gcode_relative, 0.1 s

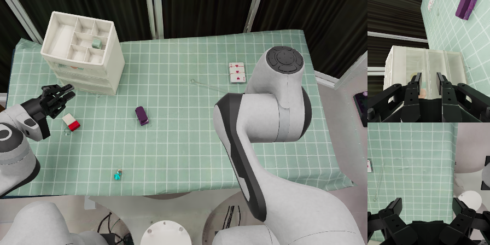R 335 -244 307, 3 1 -100, -100 1 -3, 85. L 500 311 166, 67 -67 -32, -32 13 -94, 26. Camera 1 -46 1161, 36 -2 -93, -2 -100 1

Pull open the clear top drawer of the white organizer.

T2 G91 G1 X4.1 Y2.2 Z-4.1 A-0.9 B-1.3 C-0.6 S26.4
